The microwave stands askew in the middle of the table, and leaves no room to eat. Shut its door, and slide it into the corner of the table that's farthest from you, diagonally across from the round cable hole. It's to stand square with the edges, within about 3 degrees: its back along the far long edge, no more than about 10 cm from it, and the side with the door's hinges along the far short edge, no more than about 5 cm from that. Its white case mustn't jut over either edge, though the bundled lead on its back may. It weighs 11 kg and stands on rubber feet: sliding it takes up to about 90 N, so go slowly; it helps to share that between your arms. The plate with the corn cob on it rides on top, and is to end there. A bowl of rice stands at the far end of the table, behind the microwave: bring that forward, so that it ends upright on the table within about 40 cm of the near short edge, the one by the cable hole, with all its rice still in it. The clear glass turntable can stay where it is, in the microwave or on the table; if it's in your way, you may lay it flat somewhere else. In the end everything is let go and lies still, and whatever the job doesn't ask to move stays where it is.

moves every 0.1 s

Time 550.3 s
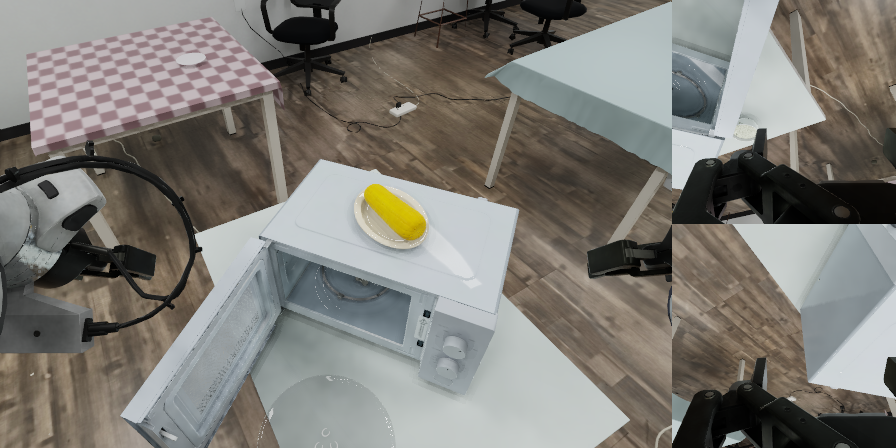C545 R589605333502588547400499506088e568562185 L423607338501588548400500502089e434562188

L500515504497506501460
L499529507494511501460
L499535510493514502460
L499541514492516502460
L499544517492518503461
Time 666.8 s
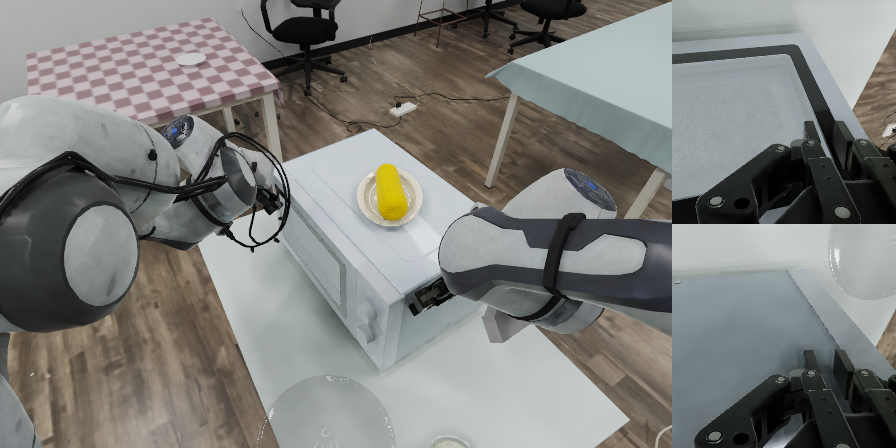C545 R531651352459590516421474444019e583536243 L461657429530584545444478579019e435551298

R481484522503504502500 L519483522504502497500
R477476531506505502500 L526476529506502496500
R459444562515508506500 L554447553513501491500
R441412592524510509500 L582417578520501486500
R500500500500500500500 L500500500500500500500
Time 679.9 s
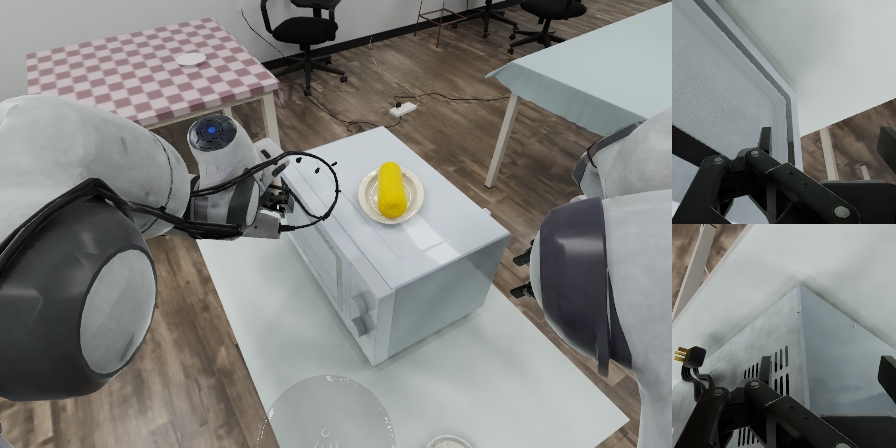C545 R584669381444580520466499406082e559549291 L457653415503589545400498509082e445543284

R498521530 L511495447
R499516522 L508494455
R496515517 L509493455
R493514514 L510494455
R490513514 L513495452
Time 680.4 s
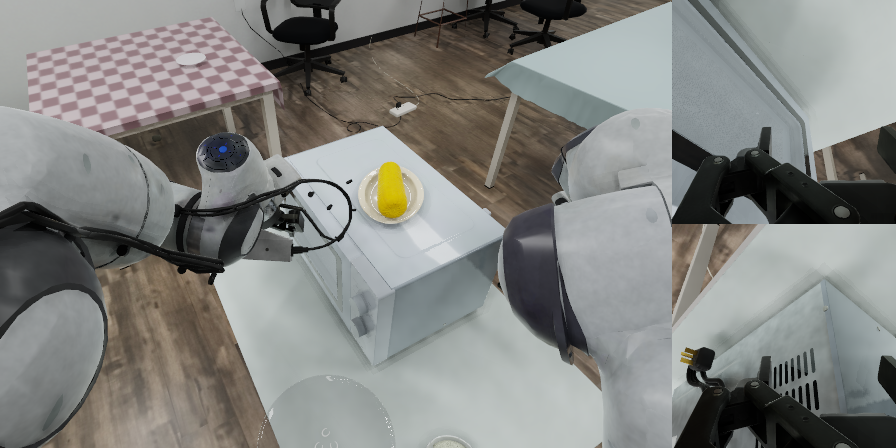C545 R580673388444580519468500405082e556554297 L463654400502590544400499508082e442539275

R493512511 L510495460
R499511509e498507507 L511494459
R504510506499502498500e499505506 L512494458
R507509505500503498500 L515494454
R508508504500503498500 L513494461
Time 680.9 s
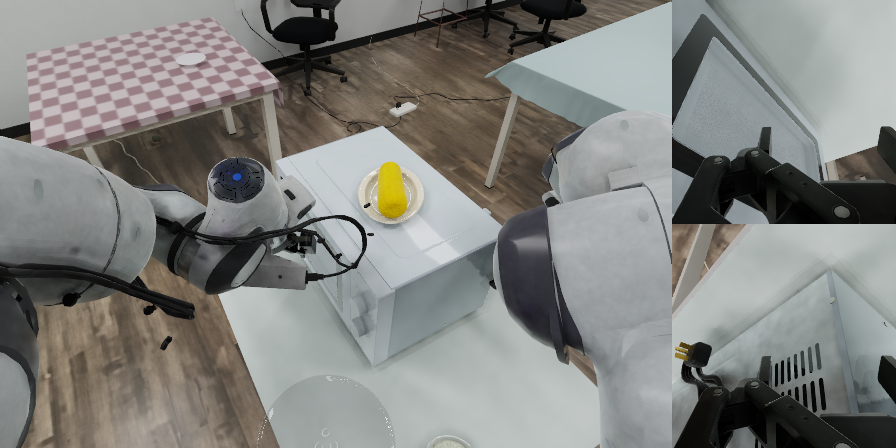C545 R578674390443580519469500405082e556555298 L470655386502590544400499508082e439537267

R508507504499503498500 L514493459
R506507503499503499500 L514494458
R504506503 L515494454
R502504503 L510494462
R500503502 L508493461
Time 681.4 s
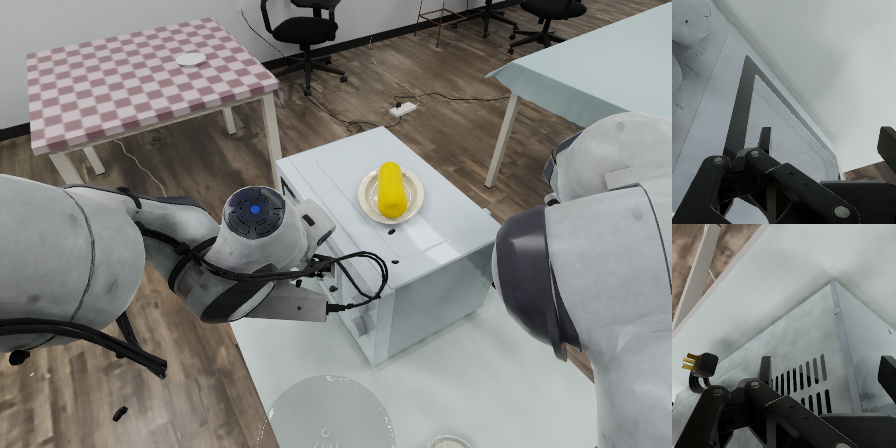C545 R580676390445581519466499406082e556556299 L479655373504590544400500509082e437535259

L506493460
L508494456
L504494464
R500498500 L504493463
L504493462
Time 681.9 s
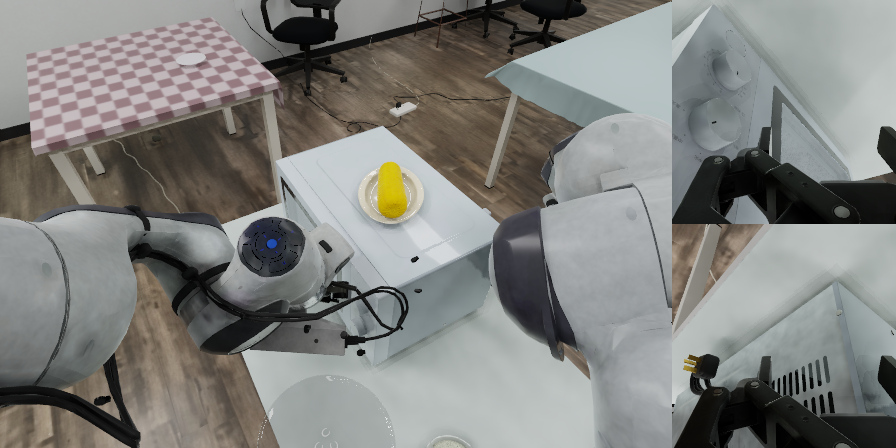C545 R580676391445581519466499406082e555556299 L486656360505590543400502509082e435535250

L507494458
L503494465
L505493465501499503500
L509493465501499503500
L515494461
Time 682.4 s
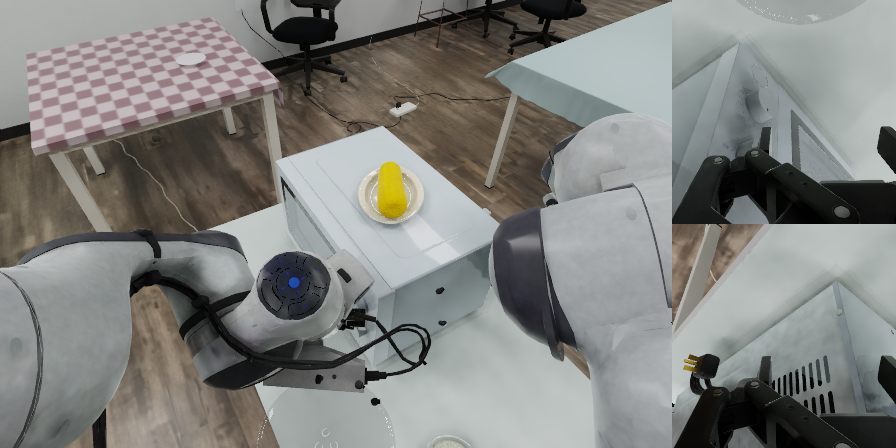C545 R580676391445581519466500406082e555556299 L492656347504590543400500509082e434535242

L512494468
L518495479504499501500
L525495491506499500500
L529497498507499500500
L527498511507499501500
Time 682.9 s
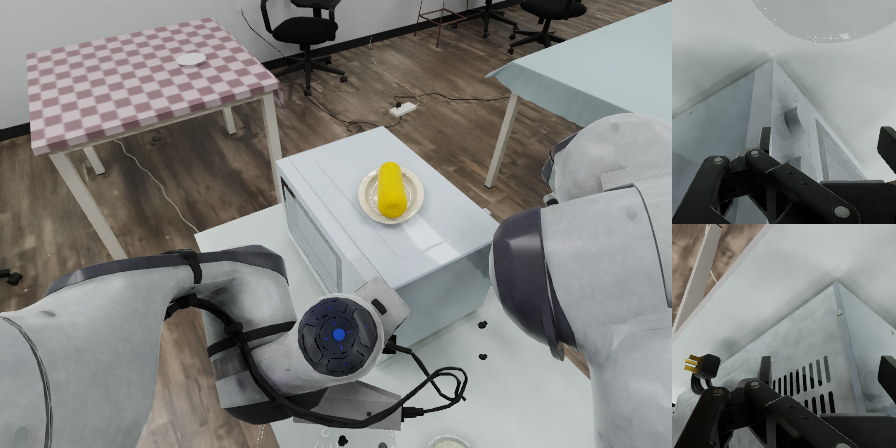C545 R580676391445581520466500406082e556556299 L503656338504588548400500509082e436535239

L523501521505499501500
R499499499 L519504527503499500500
R499499499 L515506527502500500500
R499499499 L510508526
R499499499 L505507523
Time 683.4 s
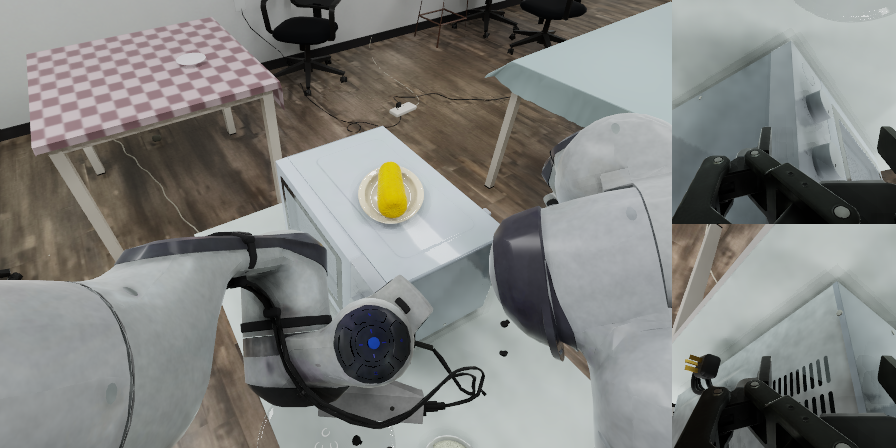C545 R580676391445581520466500406082e556556299 L509656343504585552400499509082e442535244

R499499499 L502506521
R499499499 L501504519
R499499499 L500503518
R499499499 L500503517
R499499499 L500502516
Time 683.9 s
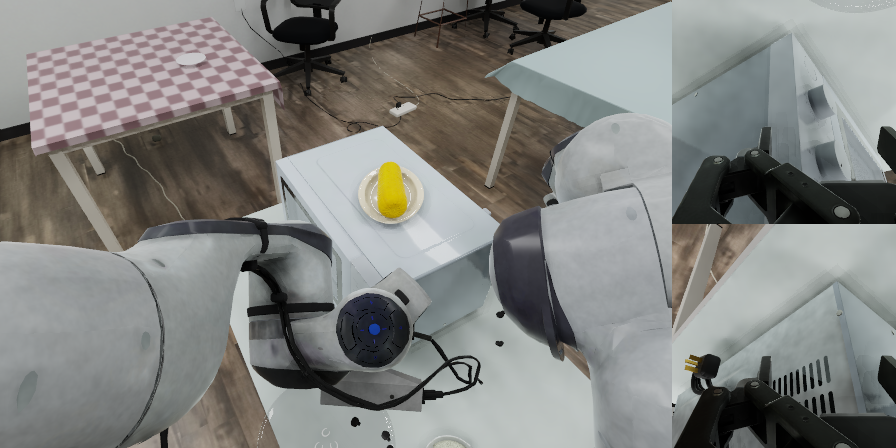C545 R580676391445581520466500406082e556556299 L509658347504585552400499509082e444535249

R499499499 L500501513
R499499499 L500501511
R499499499 L500500509
R499499499 L500499508
R499499499 L500499508
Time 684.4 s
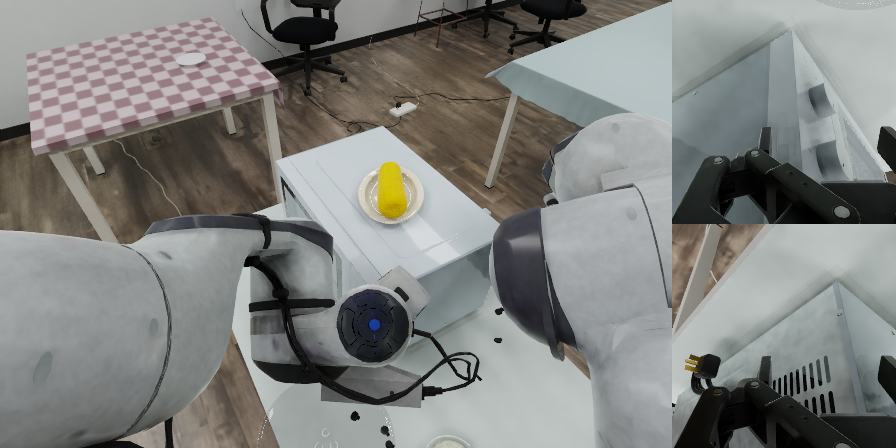C545 R580676391445581520466500406082e556556299 L509659348504586552400499508082e444535251

R499499499 L500499508
L500500507
L500501505
L500501502
hold
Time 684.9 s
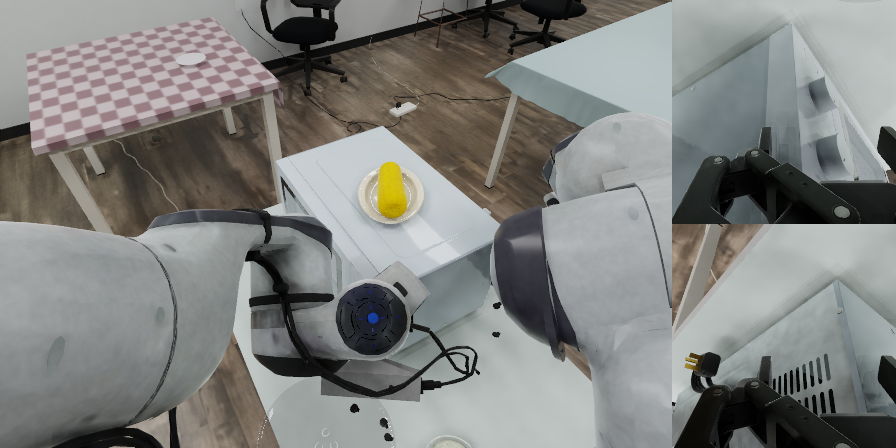C545 R580676391445581520466500406082e556556299 L509659350504585552400500508082e445535252

hold
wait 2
R493498506501500500500 L493497507500499500500
R486496514502501501500 L487495514501498500500
R484493518503501501500 L484492517501497501500
R486491520503502502500 L482491518502497501500
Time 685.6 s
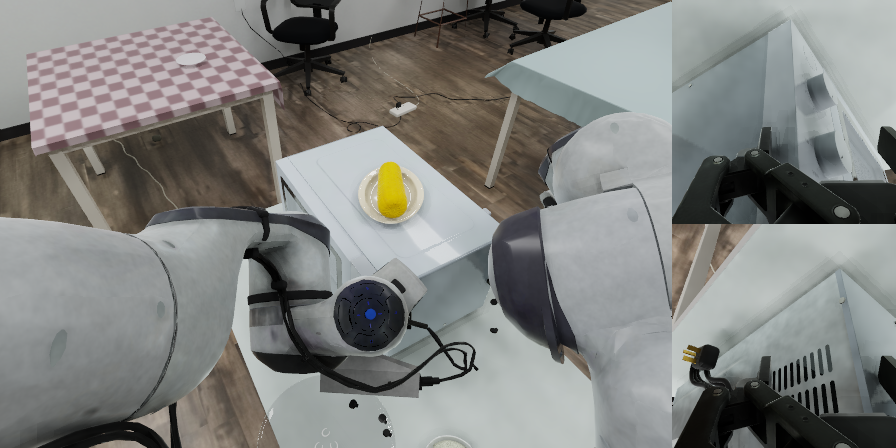C545 R577675392444580520466500406082e555556298 L509658352504585552400500508082e445535252

R500500500500500500500 L500500500500500500500
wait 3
R495495509501501501500 L492495509501498501500
R490489518502502501500 L484490518501496501500
R488487521502503502500 L480488521502495502500
R487484524503503502500 L477486525503494502500
R457440567511510511500 L422452563509481506500
R428396611519517521500 L366418601516467511500
R428395612519517521500e508490490 L365417602516467511500
R500500500500500500500 L500500500500500500500
R500500500500500500500 L500500500
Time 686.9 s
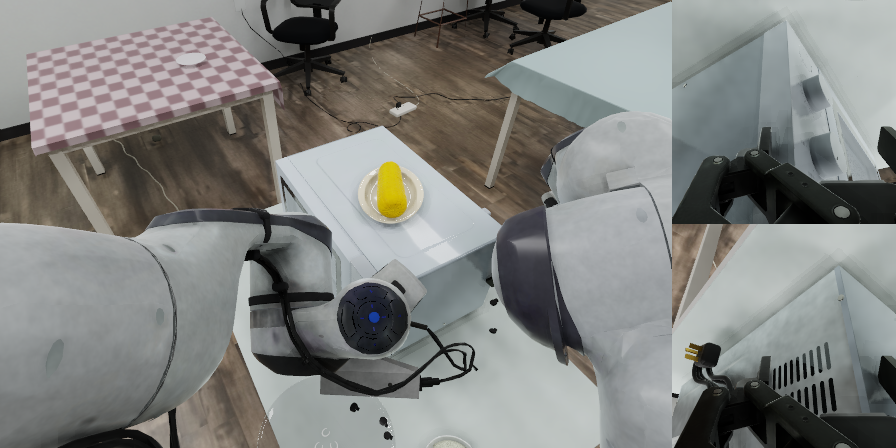C545 R577675391443579522464500407082e555555298 L508658351502585552400499506082e445535252

R502503497 L508502495
R502503497 L505502496
R502502499 L502502498
R502501500e499501501
R502500500e499502501
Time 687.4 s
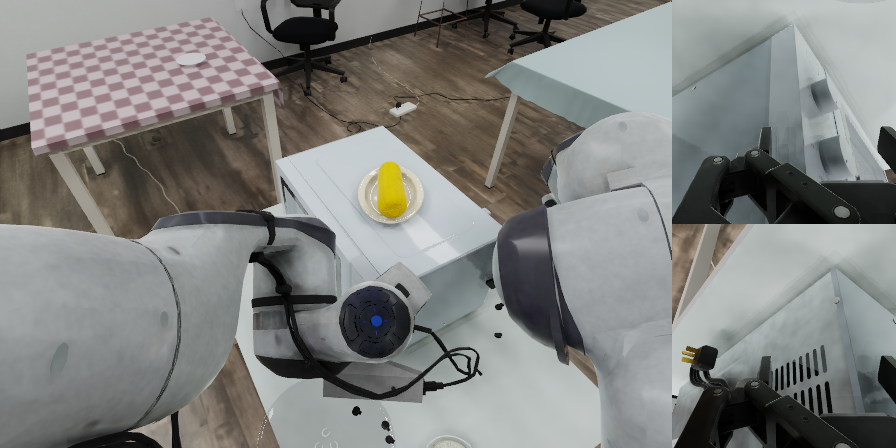C545 R577675391443579522464500407082e556555298 L510659350503585552400499508082e445535252

R502500500
R502500500
R502500500
R502500500
R502500500
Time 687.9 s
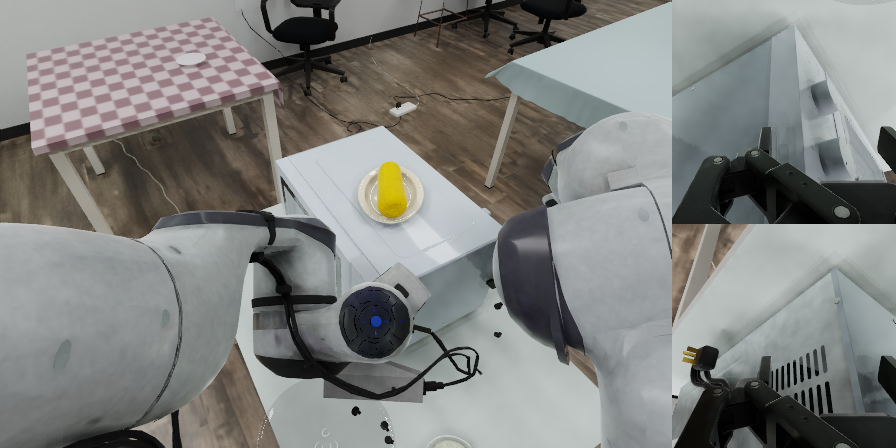C545 R577675391443579522464500407082e556555298 L510659350503585552400500507082e445535252

hold
hold
hold
hold
R499505503499498498500 L496500503499501501500
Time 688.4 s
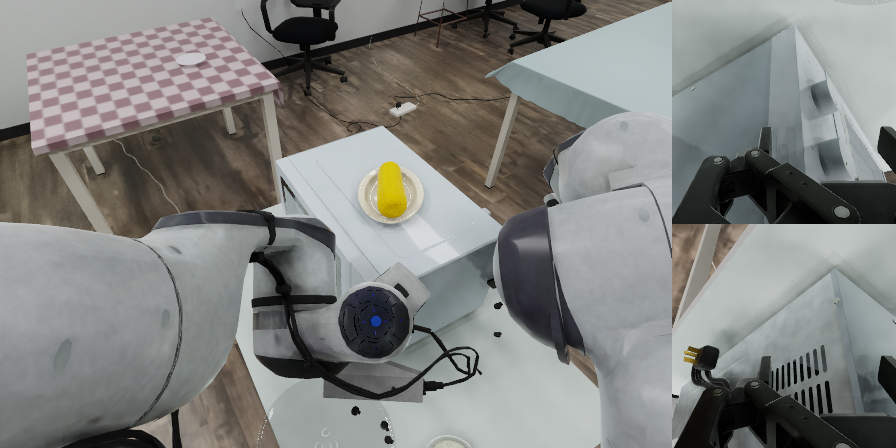C545 R577675391443579522463500407082e556555298 L510659350503585552400500507082e445535252

R499508506499497497500 L493500507499502500500
R497505511500497497500 L489497511500501501500
R494502515500498498500 L487495515500500501500
R493500517501500499500 L486493516501499502500
R491497520 L484490518502498502500
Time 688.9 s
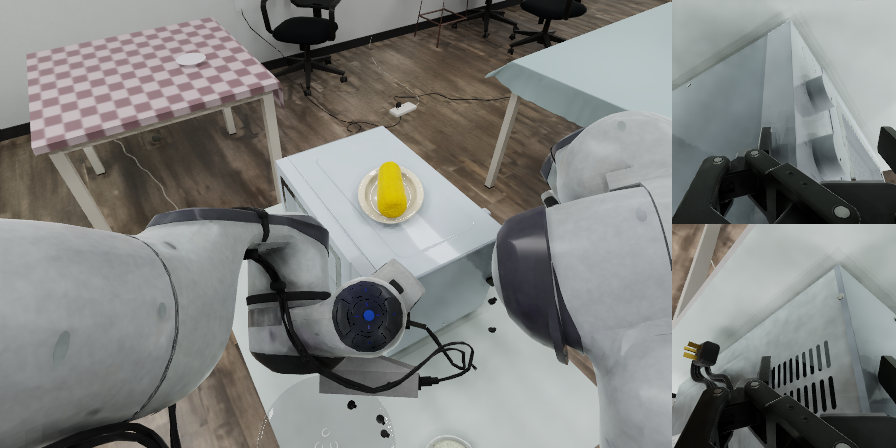C545 R577674392443579521465500406082e556555298 L508659352504585552400500507083e445535252

R490494523502502501500 L481488522502497502500
R488491526503502501500 L477485526503496503500
R457440571511509512500 L425448565510483506500
R427388615519516523500 L373411604518469510500
R427387616519517523500e509492493 L371409606518469510500
R500500500500500500500 L500500500500500500500
R500500500 L500500500500500500500
R504508493 L485490525502497500500
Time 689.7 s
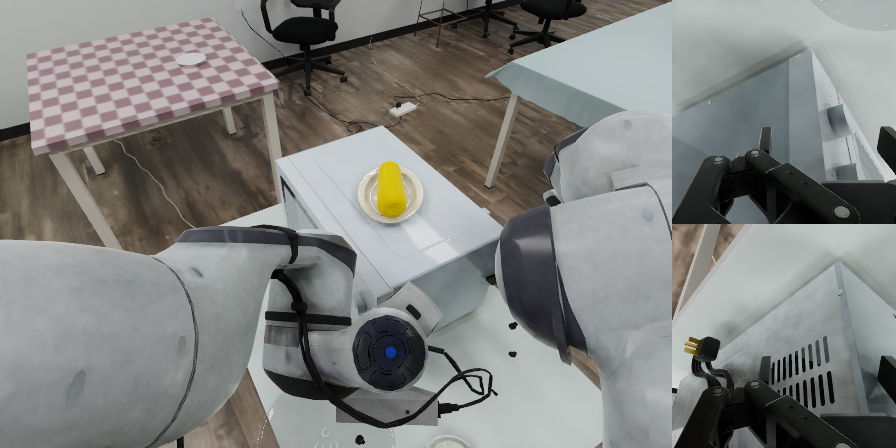C545 R577673391442578522465501406082e556555297 L513661345504585552400502505082e446535251

R504508494 L490495513
R504506496 L498500502
R504505498
R504505498
R504504498
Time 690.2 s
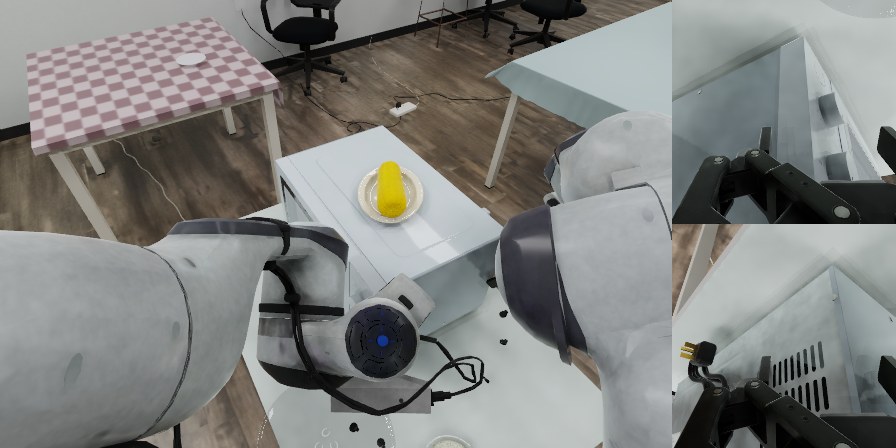C545 R577674390442578522465500406082e556555297 L511661347504585553400502504082e446535252

R503504499
R503503499
R501503500
hold
hold
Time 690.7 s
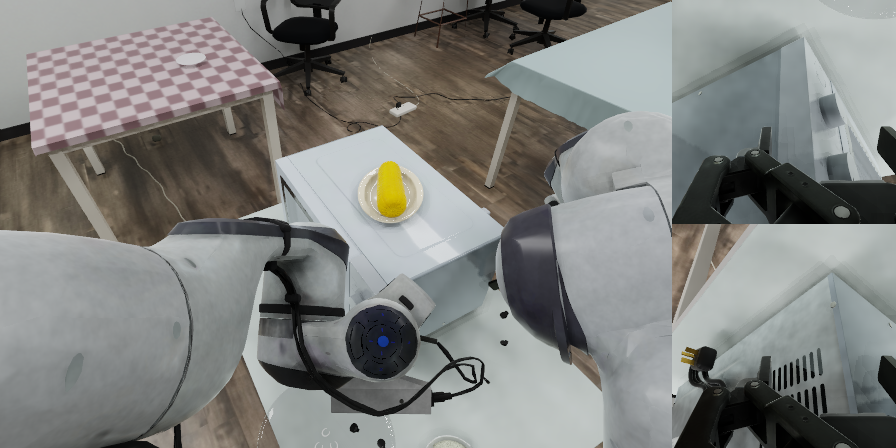C545 R578675390443579522465500406082e556555297 L512661347504585553400502504082e446535252

hold
hold
hold
R499502505499500499500 L492496508499502502500
R498504509498499498500 L486493516498505502500
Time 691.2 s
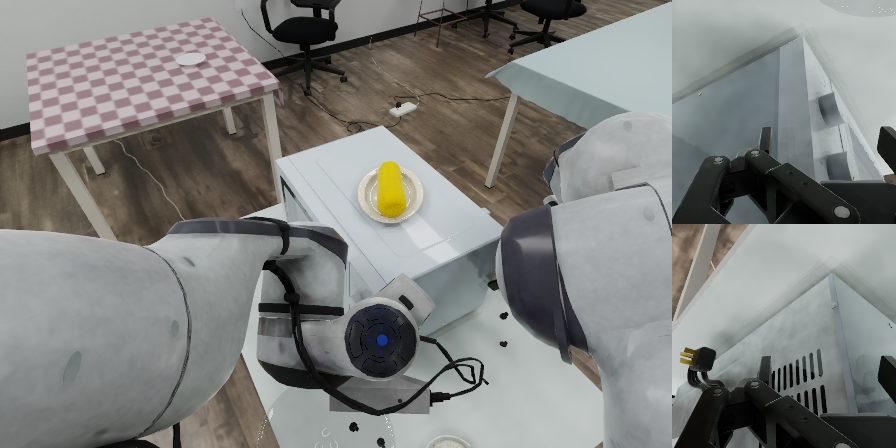C545 R577676390443579522465500406082e556555298 L511660348504585553400501506082e446535252

R498504510498499498500 L487493516498504502500
R499504510 L490495513
R499501513499501499500 L493495510499499500500
R498498515 L494494510500497499500
R496494518500503500500 L491491513501496499500
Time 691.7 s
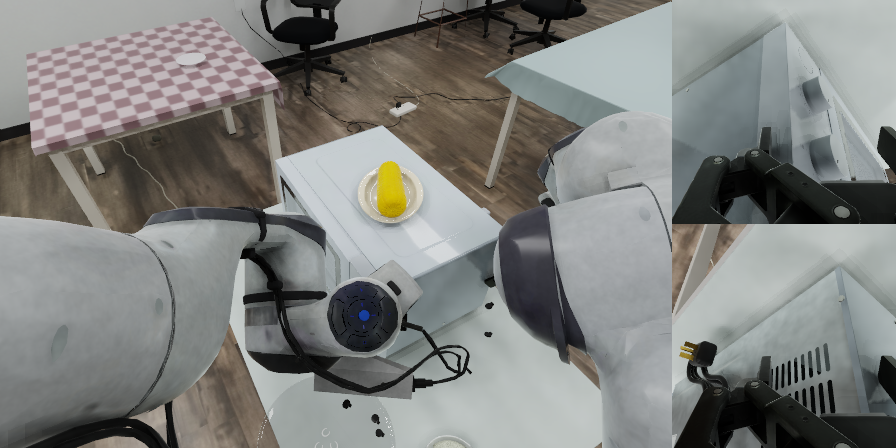C545 R576675392443579521467501406082e556555298 L507659352504585552400498510082e445535253

R494492520500504501500 L488489517501494499500
R492489524501505502500 L485486520502494500500
R490486527501505503500 L481483524503493500500
R461434572510512513500 L430446564511479504500
R431382616518519524500 L378408603519466507500
R431381617518519524500e509491491 L376406605519465507500
R500500500500500500500 L500500500500500500500
R500500500500500500500 L500500500500500500500
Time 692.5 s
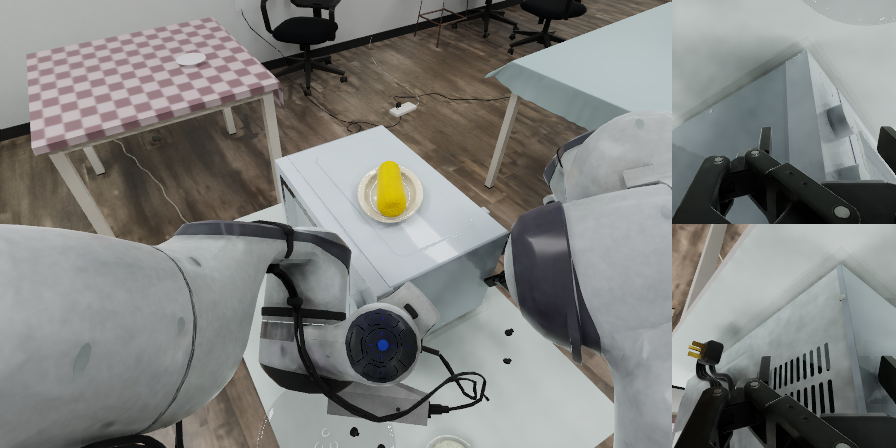C545 R576675392442577526462503407082e558554297 L512662346505586551401499512082e446535253

R500505498 L490494512
R500505498 L496497504
R500503498 L499498500
Re492504502 L499498500
Re492504502 L499498500
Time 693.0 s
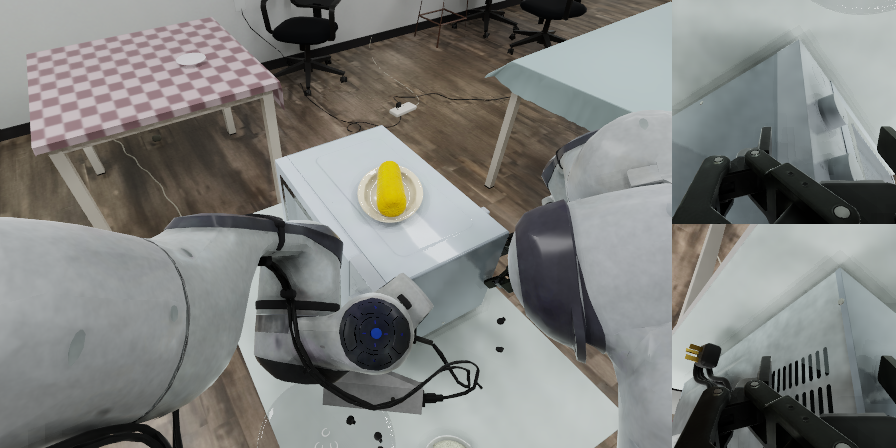C545 R577676392443578525463503407082e558554297 L511662348505586551401499511082e446535254

L499498500
R498501500 L499498500
R497502500 L499498500
R497502501 L499498500
R498502502 L499498500
